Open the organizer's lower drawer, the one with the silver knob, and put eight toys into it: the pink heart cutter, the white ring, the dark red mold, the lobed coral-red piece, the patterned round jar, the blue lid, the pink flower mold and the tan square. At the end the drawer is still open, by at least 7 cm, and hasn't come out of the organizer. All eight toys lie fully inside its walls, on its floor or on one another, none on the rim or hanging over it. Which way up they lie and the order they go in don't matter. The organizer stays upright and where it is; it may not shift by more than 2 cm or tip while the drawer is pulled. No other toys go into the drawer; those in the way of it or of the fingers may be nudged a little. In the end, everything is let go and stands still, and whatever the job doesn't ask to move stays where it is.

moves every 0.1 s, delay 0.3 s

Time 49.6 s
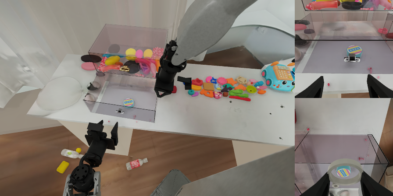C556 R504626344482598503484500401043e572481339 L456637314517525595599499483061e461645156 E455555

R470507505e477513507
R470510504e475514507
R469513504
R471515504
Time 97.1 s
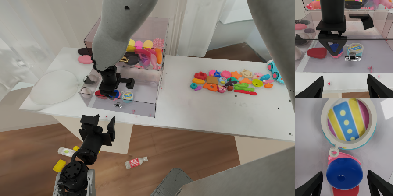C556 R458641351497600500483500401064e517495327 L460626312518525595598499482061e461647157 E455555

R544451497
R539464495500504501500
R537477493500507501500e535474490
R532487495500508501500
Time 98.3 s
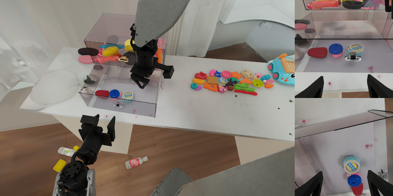C556 R500616344497600502457500410064e548467318 L460626312518525595598499482061e461647157 E455555

R532500495500511500500
R531501499500511501500
R532502503501513501500
R532503505501513500500
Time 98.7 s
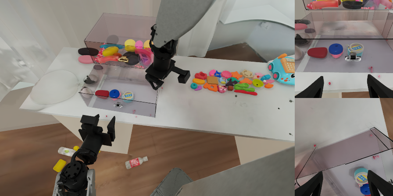C556 R514617342498600502442501418064e557465317 L460626312518525595598499482061e461647157 E455555

R529504508500512500500e527504506
R528505513500512501500e529506508
R528506514499512502500
R528507515500512501500
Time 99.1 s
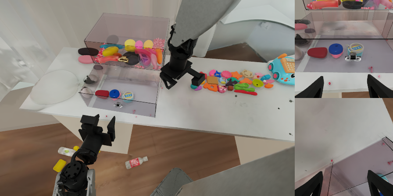C556 R527617344499600503429502430064e565464317 L460626312518525595598499482061e461647157 E455555

R526507517500513501500
R525506518501512500500
R527507519501512500500
R528508518500513501500e523509507
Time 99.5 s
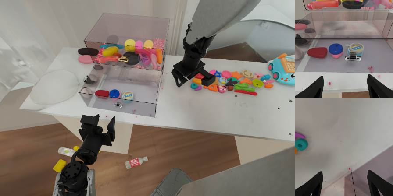C556 R539620349498600502417500444064e574466320 L460626312518525595598499482061e461647157 E455555

R527507517500513501500e524509507
R526507517500513501500
R527507518500513500500
R526507518501511500500
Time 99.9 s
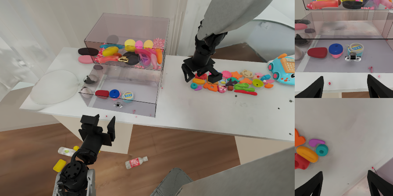C556 R552623356499600503408500460064e580468322 L460626312518525595598499482061e461647157 E455555

R528507518501512500500
R529508517500513500500
R528508517500512500500e520511506
R527508518500512500500e521512506
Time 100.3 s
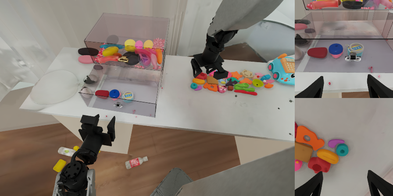C556 R563625363500600504403500477064e586470323 L460626312518525595598499482061e461647157 E455555

R528509517499513501500
R528508517500512500500
R528508518500512500500
R528508516500512500500
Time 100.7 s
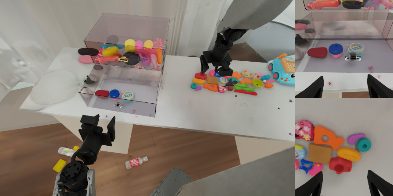C556 R575627370500600504400500495064e592474325 L460626312518525595598499482061e461647157 E455555

R525508515500511500500
R515506507500506500500
R504512502
R499517500
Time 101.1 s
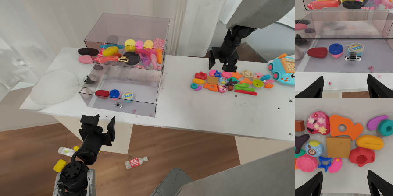C556 R586629377501600505401500512064e596477327 L460626312518525595598499482061e461647157 E455555

R500519499
R503517497e508514508
R502513499e508512506
R501511500
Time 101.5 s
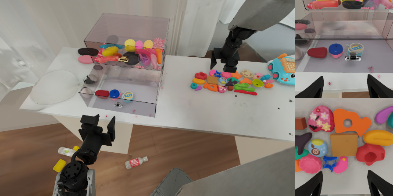C556 R586634377500600505401499514064e598480329 L460626312518525595598499482061e461647157 E455555

R500510501
R501510500
R501510500
R502509500
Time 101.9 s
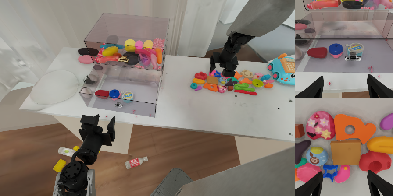C556 R587638377500600504401500514064e600484332 L460626312518525595598499482061e461647157 E455555

R501505500
R501503501
hold
hold
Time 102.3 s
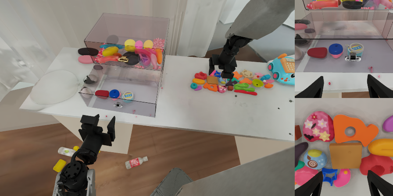C556 R587640377500600504401500514064e600486333 L460626312518525595598499482061e461647157 E455555

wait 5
R497508494500499499500
R495514489500498500500
R496518490
R499518493
R501516497
R501513498
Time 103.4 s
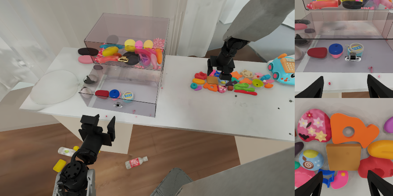C556 R585643376501600505401500512064e600488335 L460626312518525595598499482061e461647157 E455555

R500509500
R500509500
R500508500
R500507499
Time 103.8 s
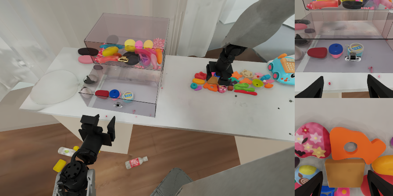C556 R586649374501600504401500512064e602492337 L460626312518525595598499482061e461647157 E455555

R500504499500500500494
R500502500500500500494
R500501500500500500488
R500501500500500500488
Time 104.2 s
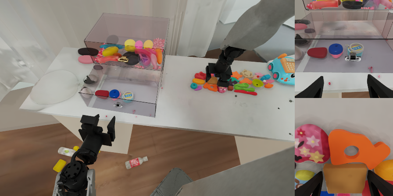C556 R586651374501600504401500512062e602494338 L460626312518525595598499482061e461647157 E455555

R500501500500500500488
R500501500500500500488
R500501500500500500494
R500501500500500500494
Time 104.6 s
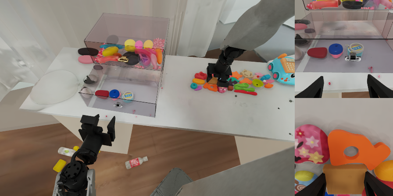C556 R586651374501600504401500512052e602494338 L460626312518525595598499482061e461647157 E455555

R500480500500500500494
R500459500500500500504
R484449498501491500500
R466452493502482501500e491463473
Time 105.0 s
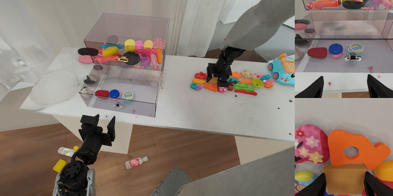C556 R586650374501600504401500512052e601490336 L460626312517525595598499482061e461647157 E455555

R461458484500479501500e493467473
R466459483500480501500
R478471489500487501500
R487482494500493500500
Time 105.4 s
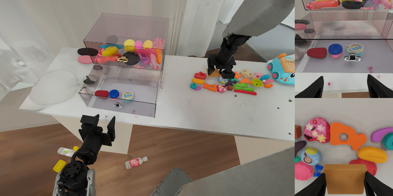C556 R577631371501600505400501493052e597478328 L460626312518525595598499482061e461647157 E455555

R494492497500497500500
R498499498
hold
hold
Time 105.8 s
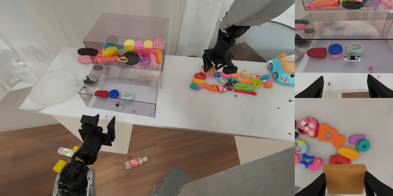C556 R571623368500600505402501480052e596471322 L460626312518525595598499482061e461647157 E455555

R486498493500493501500
R473497485500487501500
R469496483500487501500
R472495484500487500500
R472496484500486500500
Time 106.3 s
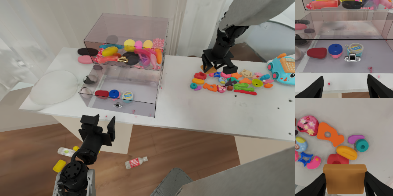C556 R567623365500600504404501471052e595471321 L460626312518525595598499482061e461647157 E455555

R474497485500488500500
R472497483499488500500
R472497482499486499500e496501501
R475498484500487499500e498502502
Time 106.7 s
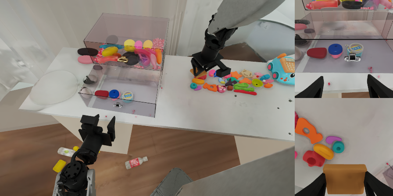C556 R554620359498600504411500454052e591469321 L460626312518525595598499482061e461647157 E455555

R474498483500488500500
R474498482499487500500
R476499484499487500500
R475498484500487500500
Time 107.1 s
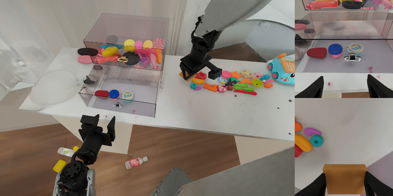C556 R542618354497600504421501438052e588469321 L460626312518525595598499482061e461647157 E455555

R472498483500486499500
R475499483499487499500
R473499488499487499500e487505506
R472500490500486499500e487507508
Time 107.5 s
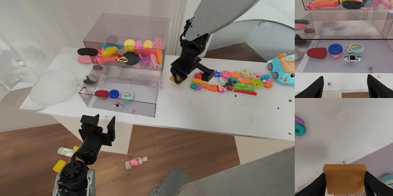C556 R530617347496600504435501424052e584469322 L460626312518525595598499482061e461647157 E455555

R473501492499488500500
R473502498500488499500
R470503502500486499500
R471503501500487500500
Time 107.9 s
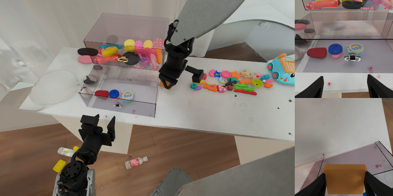C556 R517615342496600502452500412052e577470324 L460626312518525595598499482061e461647157 E455555

R471504503500488499500
R470504506500487499500
R470505506500487499500e479512509
R471509506499493499500
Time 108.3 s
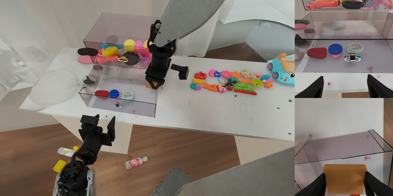C556 R506616342496600502469500405052e570473328 L460626312518525595598499482061e461647157 E455555

R470514505499497499500
R472516505500498499500
R472518503
R471520504
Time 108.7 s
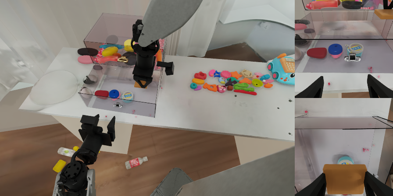C556 R492618346495600501481501402052e561477331 L460626312518525595598499482061e461647157 E455555

R473520504
R483526502e468516503
R491528501e473516502
R494528499
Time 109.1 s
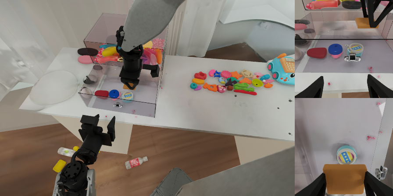C556 R480624348496600501483501402052e549483334 L460626312518525595598499482061e461647157 E455555

R496523499
R497516500
R498513501
R499512500e488504497
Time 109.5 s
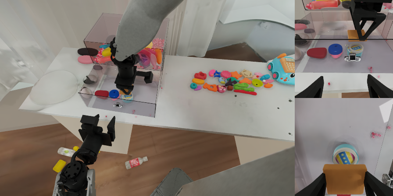C556 R477633347497600501483500401052e540488335 L460626312518525595598499482061e461647157 E455555

R500510501e487502495
R500510499
R499509498
R500507499
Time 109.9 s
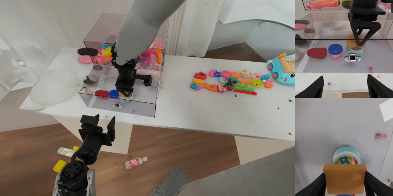C556 R477637348497600501483501401052e537491336 L460626312518525595598499482061e461647157 E455555

R500507500
R500507500e489501495
R500506500500500500516e490500495
R500503500500499499516
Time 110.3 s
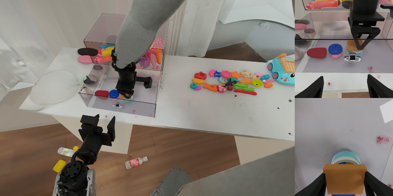C556 R477639347497600501483500401052e534492335 L460626312518525595598499482061e461647157 E455555

R497501498499499500511
hold
hold
hold
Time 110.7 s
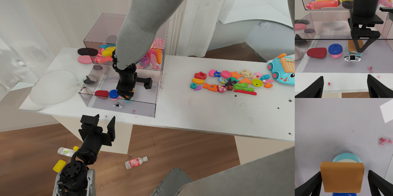C556 R476641347496600501483500401066e532492334 L460626312518525595598499482061e461647157 E455555

R501502500
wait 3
R500485500
R500469500
R514454500
R529450498
R541455494501501501500
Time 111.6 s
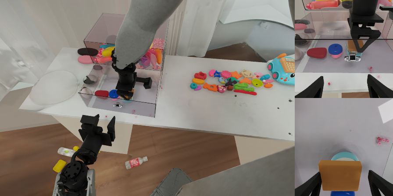C556 R477637347498600499483499401066e536488333 L460626312518525595598499482061e461647157 E455555

R542459494e551466483
R539473493500508501508
R537485493501514501508
R531495494501513501505
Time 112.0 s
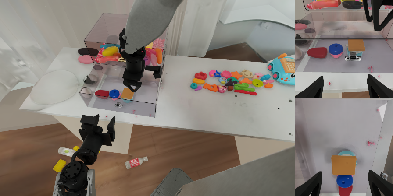C556 R490620346497600501483500401066e548476327 L460626312518525595598499482061e461647157 E455555

R530498492500512501500
R532498494500514501500
R530498495500513501500e528495496
R530499496500513501500e528497497
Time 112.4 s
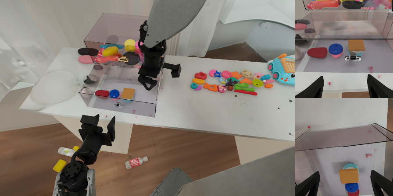C556 R505617343497600501465500406072e561470324 L460626312518525595598499482061e461647157 E455555

R532500497500515501500
R528500499501513500500
R526501506501512501500
R527503512501514501500e525503501
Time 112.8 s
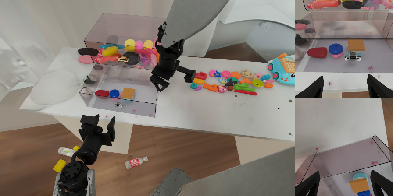C556 R519617342498600502446500416072e570468322 L460626312518525595598499482061e461647157 E455555

R525504513500513501500
R520505516500512501500
R520506522500513501500
R519506525501513501500
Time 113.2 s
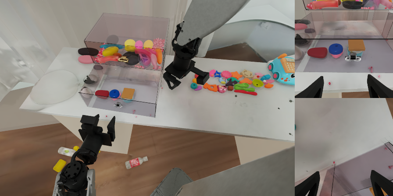C556 R532618345499600503432501427072e578468322 L460626312518525595598499482061e461647157 E455555

R520507526501513501500
R521508525501514500500
R521508524501513500500
R522508525501513500500e517512508
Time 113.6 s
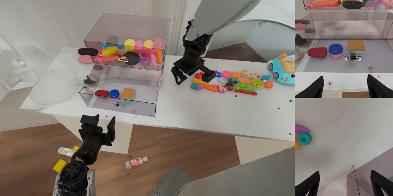C556 R540620353498600503420500440072e583470323 L460626312518525595598499482061e461647157 E455555

R523509525500514500500e519514508
R522509524500513501500
R521508524500513501500
R522508525500514500500
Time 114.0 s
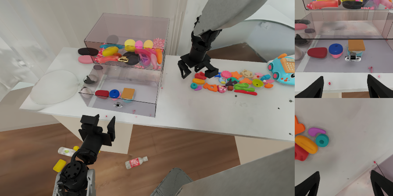C556 R549624364499600504410501457072e588473326 L460626312518525595598499482061e461647157 E455555

R522508524500513499500
R523509524500513499500
R524510524500514500500e513515508
R523510524500513500500e514515508
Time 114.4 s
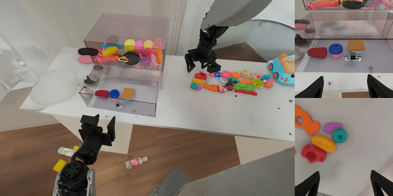C556 R558626374499600505403500474072e593477328 L460626312518525595598499482061e461647157 E455555

R521509521500512500500
R519508519500511500500
R512505512500506500500
R505511505
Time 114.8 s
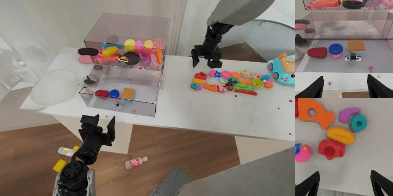C556 R567629383499600504400500493072e596481331 L460626312518525595598499482061e461647157 E455555

R501516500
R500519497
R501516498
R501513499
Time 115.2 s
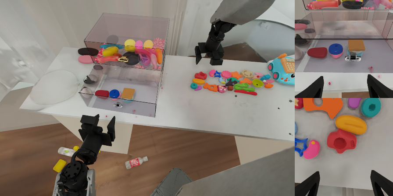C556 R570632387500600505400500498072e598485333 L460626312518525595598499482061e461647157 E455555

R499510500
R500509501
R500509501
R501509501
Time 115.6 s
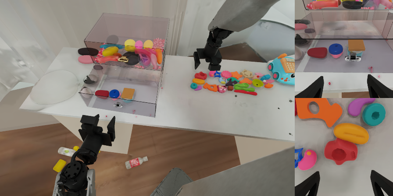C556 R571637385500600504400500498072e598488336 L460626312518525595598499482061e461647157 E455555

R501508500e505508503
R500505500e505506501
R499502500
hold
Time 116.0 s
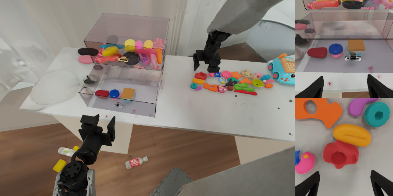C556 R571640385500600504400500498072e598490337 L460626312518525595598499482061e461647157 E455555

hold
hold
R503507500
R506514498
R505518497
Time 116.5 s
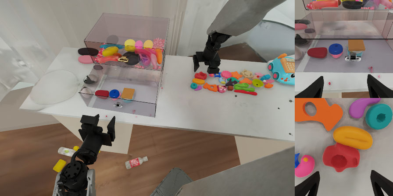C556 R571641385500600503400500498072e599492338 L460626312518525595598499482061e461647157 E455555

R503522496
R501520498
R500517499
R502512499
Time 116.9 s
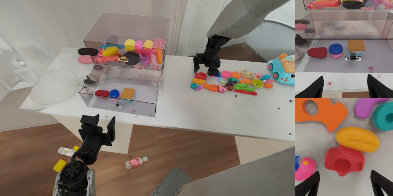C556 R572646385501600504400501498072e600495339 L460626312518525595598499482061e461647157 E455555

R501509499
R501505500500500500494
R500503500500500500494
R500502500500500500488
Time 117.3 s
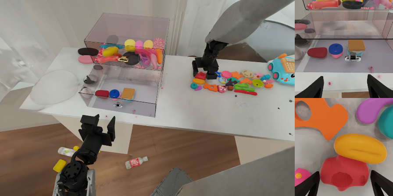C556 R572650385501600504400501498072e600498341 L460626312518525595598499482062e461647157 E455555

R500502500500501500488
R500502500500501500488
R500502500500500500488
R500502500500500500494
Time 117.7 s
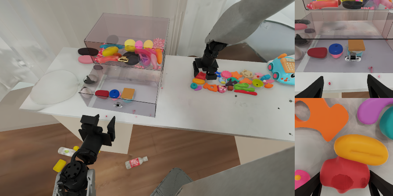C556 R572650385501600504400501498060e600499342 L460626312518525595598499482062e461647157 E455555

R500502500500500500494
R501481500500500500494
R501460499499500500504
R487449494501491501500e503462474
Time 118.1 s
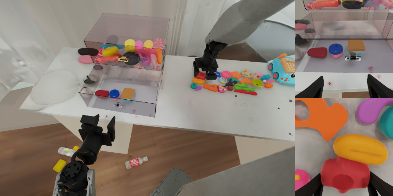C556 R572650385501600504400501498059e600497340 L460626312518525595598499482062e461647157 E455555

R469451487502482502500e500464474
R465457477500480502500
R471460475500480500500
R481471484501486500500
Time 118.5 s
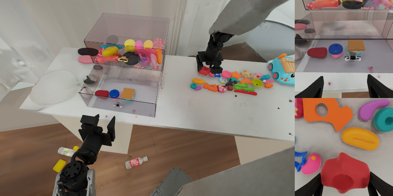C556 R569635382500600505401501487059e600487334 L460626312518525595598499482062e461647157 E455555

R488481491500492501500
R495492496500497500500
R501499498
Re504503500
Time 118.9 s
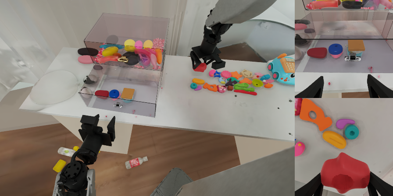C556 R559623375498600505406500466059e598478327 L460626312517525595598499482062e461647157 E455555

R501502499e505503500
hold
hold
hold
